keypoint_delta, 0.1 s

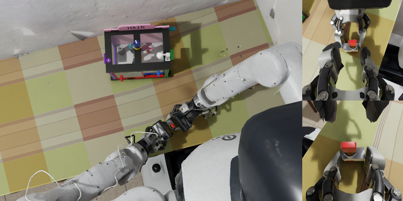R 77 1161 1, -68 50 -53, -62 0 79, 45. L 51 1094 -22, 65 58 50, 61 0 -79, 36. Camera 1185, -1 100 8, 100 1 0

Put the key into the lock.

R500500501476502532526502468 L506495497496510496488509502
